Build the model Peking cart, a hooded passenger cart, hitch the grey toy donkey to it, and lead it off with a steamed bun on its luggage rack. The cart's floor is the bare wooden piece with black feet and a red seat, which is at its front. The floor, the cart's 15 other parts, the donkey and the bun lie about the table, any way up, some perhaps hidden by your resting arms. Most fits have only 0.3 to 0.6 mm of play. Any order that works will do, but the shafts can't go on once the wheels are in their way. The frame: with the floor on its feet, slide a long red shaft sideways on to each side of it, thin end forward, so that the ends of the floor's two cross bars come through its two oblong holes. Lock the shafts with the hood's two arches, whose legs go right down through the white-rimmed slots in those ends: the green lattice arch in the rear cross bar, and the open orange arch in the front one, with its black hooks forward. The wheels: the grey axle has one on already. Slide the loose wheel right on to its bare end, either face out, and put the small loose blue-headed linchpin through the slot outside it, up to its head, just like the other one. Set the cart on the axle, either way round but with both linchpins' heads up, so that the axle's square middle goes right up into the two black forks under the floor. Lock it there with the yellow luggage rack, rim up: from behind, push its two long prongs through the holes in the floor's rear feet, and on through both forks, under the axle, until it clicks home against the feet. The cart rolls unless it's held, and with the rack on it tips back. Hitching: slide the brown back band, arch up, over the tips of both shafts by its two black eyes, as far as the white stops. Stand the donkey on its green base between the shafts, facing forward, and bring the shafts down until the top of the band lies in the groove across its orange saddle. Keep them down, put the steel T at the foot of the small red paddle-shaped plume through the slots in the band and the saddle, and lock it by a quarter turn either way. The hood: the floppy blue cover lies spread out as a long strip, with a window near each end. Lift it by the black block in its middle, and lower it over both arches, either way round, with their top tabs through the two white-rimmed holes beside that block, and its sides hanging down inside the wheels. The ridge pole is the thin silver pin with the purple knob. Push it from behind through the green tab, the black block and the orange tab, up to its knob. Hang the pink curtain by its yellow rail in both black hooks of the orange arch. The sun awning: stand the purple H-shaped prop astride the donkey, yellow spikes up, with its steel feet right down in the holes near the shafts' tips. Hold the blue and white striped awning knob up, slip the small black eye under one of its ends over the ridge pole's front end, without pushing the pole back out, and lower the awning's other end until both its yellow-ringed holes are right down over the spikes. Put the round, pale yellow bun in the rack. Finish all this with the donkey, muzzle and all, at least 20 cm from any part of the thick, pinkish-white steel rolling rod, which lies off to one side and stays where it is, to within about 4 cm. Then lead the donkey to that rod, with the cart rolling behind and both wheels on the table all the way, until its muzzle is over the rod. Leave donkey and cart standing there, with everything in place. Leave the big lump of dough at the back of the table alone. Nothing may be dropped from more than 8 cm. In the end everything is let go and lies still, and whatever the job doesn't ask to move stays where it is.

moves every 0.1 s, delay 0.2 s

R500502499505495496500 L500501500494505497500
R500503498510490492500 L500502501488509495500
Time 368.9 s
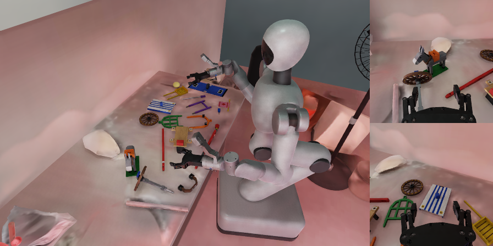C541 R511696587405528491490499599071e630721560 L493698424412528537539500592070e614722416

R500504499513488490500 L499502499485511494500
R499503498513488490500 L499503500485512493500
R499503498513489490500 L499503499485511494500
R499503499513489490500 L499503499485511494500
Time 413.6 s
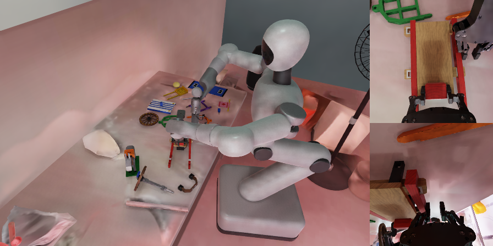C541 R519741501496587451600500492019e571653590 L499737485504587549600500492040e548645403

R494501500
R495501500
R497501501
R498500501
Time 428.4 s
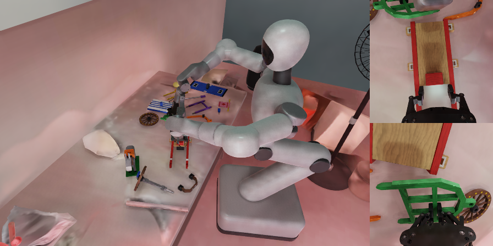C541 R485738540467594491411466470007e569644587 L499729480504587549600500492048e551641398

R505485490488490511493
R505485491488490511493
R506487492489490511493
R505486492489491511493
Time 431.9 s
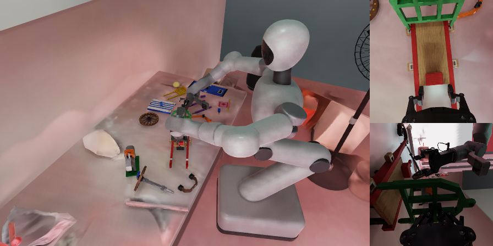C541 R499717519470499405500400501007e582670597 L499729480504587549600500492048e551641398

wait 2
R500502500
R500504500
R500506500
R500506500
R501505500
R501503500
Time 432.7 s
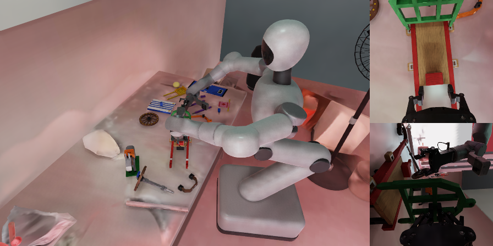C541 R499717519470499405500400501007e582671596 L499729480504587549600500492048e551641398

R501503500
R501502500
R501502500
R501502500
R501502500
R501502500
R501502500
R501502500
R501502500
R501502500
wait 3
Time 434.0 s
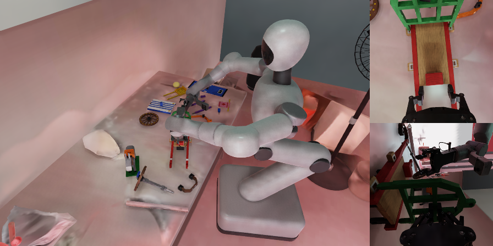C541 R499718519470499405500400501007e582671596 L499729480504587549600500492048e551641398

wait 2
R501500499
R501501499
R501502500
R500503500
R500504500
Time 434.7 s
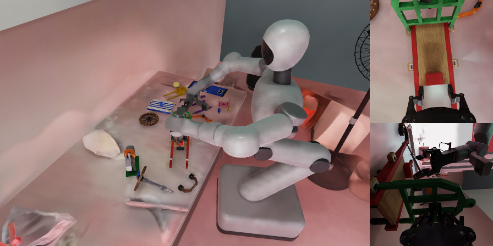C541 R499719519470499405500400501007e581671596 L499729480504587549600500492048e551641398

R500506500
R500508500
R500509500
R500508500
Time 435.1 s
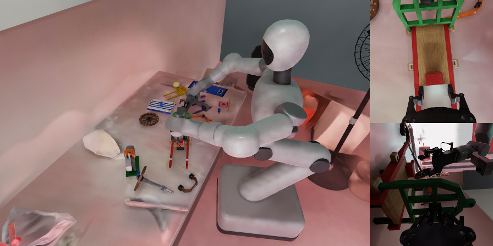C541 R499721519470499405500400501007e581672595 L499729480504587549600500492048e551641398

R500506500
R500506500
R500507500
R500507500
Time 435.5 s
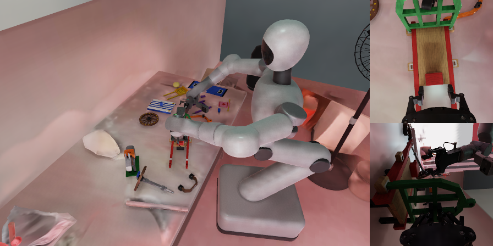C541 R499723519470499405500400501007e580674594 L499729480504587549600500492048e551641398

R499504500
hold
hold
hold
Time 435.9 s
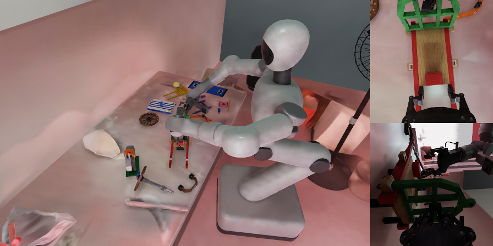C541 R499725519470499405500400501007e580675593 L499729480504587549600500492048e551641398

hold
R501501500500500500514
R501501500500500500509
R500501500500500500507
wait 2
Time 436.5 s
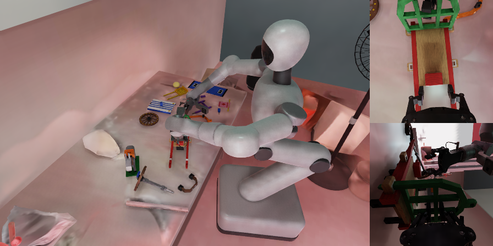C541 R499725519470499405500400501016e580675593 L499729480504587549600500492048e551641398

hold
R501498502
R502499504
R502499507
R503499509
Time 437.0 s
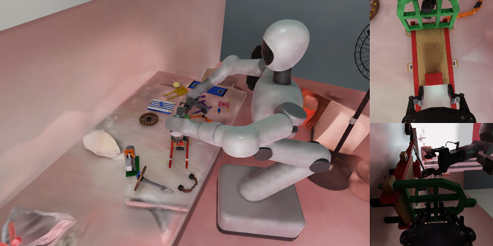C541 R499725519470499405500400501016e580675593 L499729480504587549600500492048e551641398

R503499512
R503500513
R502500510
R501500508
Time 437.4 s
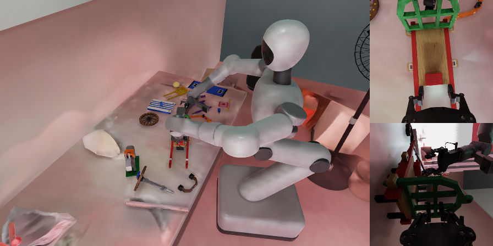C541 R501725523470499405500400501016e581675594 L499729480504587549600500492048e551641398

R502499508e506505503
R502499508e507506503
R500498508
R501499507
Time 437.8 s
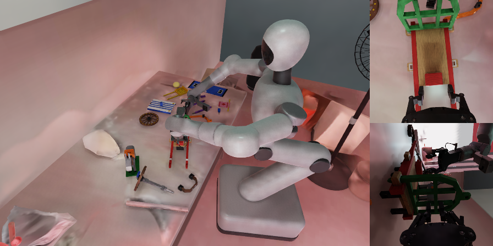C541 R502726526470499405500400501016e583675595 L499729480504587549600500492048e551641398

R501499507
R500499504
hold
hold
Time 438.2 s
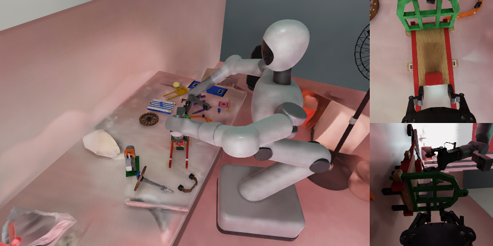C541 R502725528470499405500400501016e584675596 L499729480504587549600500492048e551641398

hold
R503502505507498500508 L502497500507496498477
R507504510515497499508 L505494499513493496477
R508501513518496499506 L506495496516491495484
R508499512517496499500 L506494498516490496500
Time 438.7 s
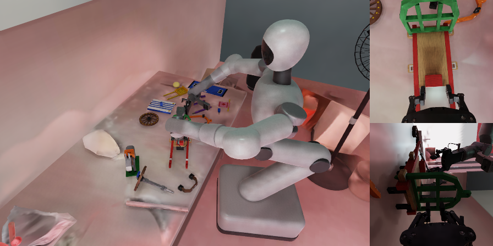C541 R504728530472510404499401490022e585672598 L500727480503582557600498497029e553643395

R508501512517496499500 L506495498516490495500
R508501512517496499500 L507494499516491495500
R508501511518496500500 L506495498516491495500
R508500511518496500500 L507494498516491495500
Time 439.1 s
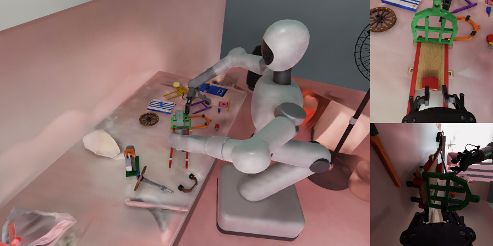C541 R508730535478535409497407465023e589664603 L502724480499566575599490509026e559649386

R508500511517496499500 L506495497516491495500e519520482
R508500511517496499500 L506494498516491496500e519520484
R508501510517496499500 L506495498516490495500
R508501510517496499500 L507495498515490495500
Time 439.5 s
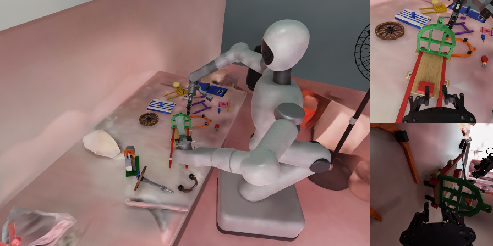C541 R511732540484559421498419441023e591657606 L504721479492547588596481519026e566655379

R508501511517496499500 L507495497515491495500
R508501511517496499500 L507494497516491495500
R508501511517495499500 L507495497516491495500
R508501510518495499500 L507496497516491495500
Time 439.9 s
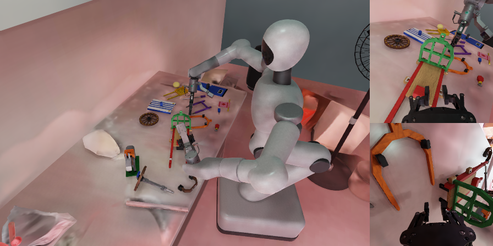C541 R515734546490577437499437422023e592651606 L505717479482527595592469526026e572660375

R508501509518496499500e494480496 L507496498515491495500
R508501509517495499500e493479494 L507495498515491495500
R508502511518495499500 L507494498516491495500
R508502511518496499500 L507495497516491495500
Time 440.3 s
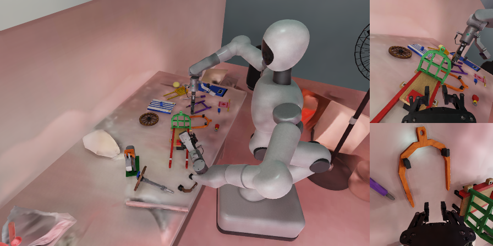C541 R519736551495591459503459409023e590645605 L507714478471506595585457529026e576665374

R508502510517496499500 L508496498516491495500e510517499
R507502510516496499500 L507496499514492495500e509517500
R505501505510497499500 L506498499509495496500
R504501504508497500500 L505497500508496497500
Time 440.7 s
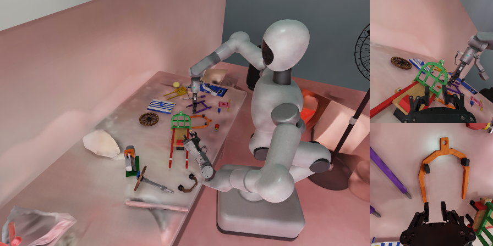C541 R522738556499599483507483402023e586639602 L509712477458488590578445529026e578670373

R504502506509498500500 L503496500509496498500
R505501504509498499500 L505498501508497498500
R504500504508498499500 L504498500507496498500
R502500502505498500500 L502498500504498499500
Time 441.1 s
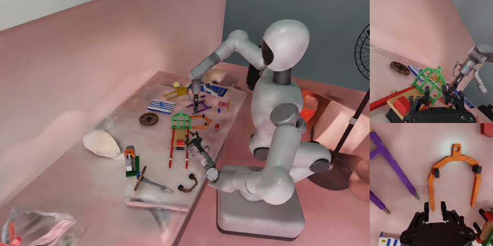C541 R524739559500600495510495401023e584637600 L510710476453480586575439527026e580674374

L504497500507497498500
L503495498511494497500
L506497500510495496500
L504498501505498498500
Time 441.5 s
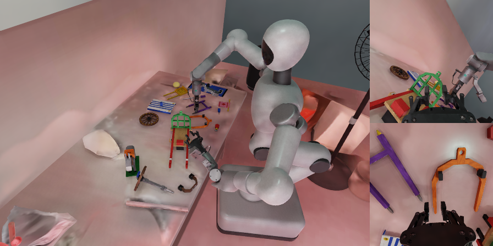C541 R525739559501600499511499401023e583635599 L511709475446472580571434525026e580676374

L501499501
hold
hold
hold
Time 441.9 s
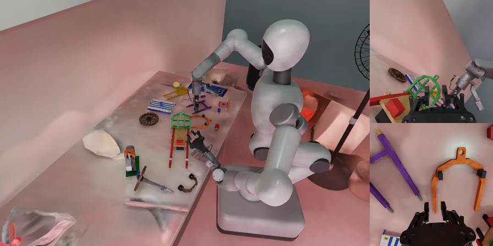C541 R525739559500600500512499401023e582636599 L512709476444470577570432523026e580678375

hold
R500509500
R500518500
R501515499
R501512499
R499512499
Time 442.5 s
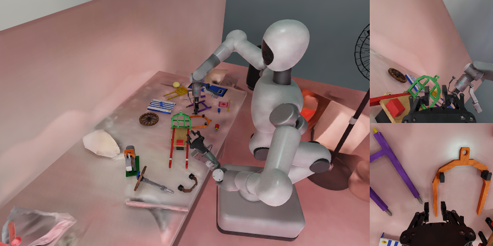C541 R525743560501600500512500401023e581637598 L512709476444470577570432523026e580678375

R501513499
R500510499
R500506499
R500505499
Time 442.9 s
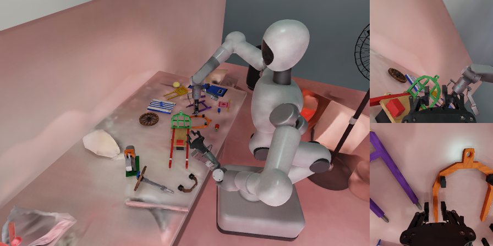C541 R525748560500600500512500401023e580639598 L512709475444470577570432523026e580678375

R499506499
R500505499
R500505499e500507502
R500506499e500508502
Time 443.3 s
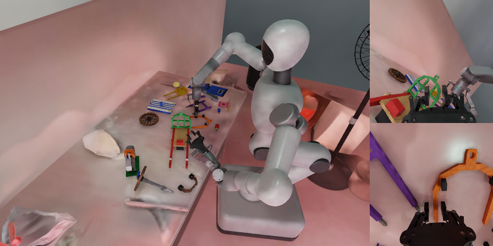C541 R525750559500600500512500401023e580641598 L512709475444470577570432523026e580678375

R500505500
R500502500
hold
R500500499499500500477
